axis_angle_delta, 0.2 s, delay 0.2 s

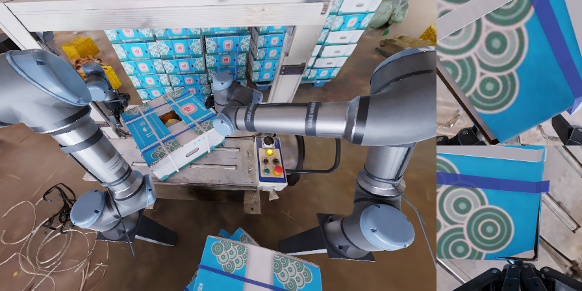R 456 33 138, 13 0 -99, 71 -70 9, 0. L 503 635 128, -8 7 -99, -97 -23 6, 88. Camera -115 3 757, 59 7 -80, 7 -100 -4

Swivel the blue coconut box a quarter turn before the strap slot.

right position: 0.0 0.2 -0.3; rotation: 0.77 -0.03 0.64 0.8
left position: -0.6 -0.1 0.0; rotation: 0.15 0.99 -0.05 0.3
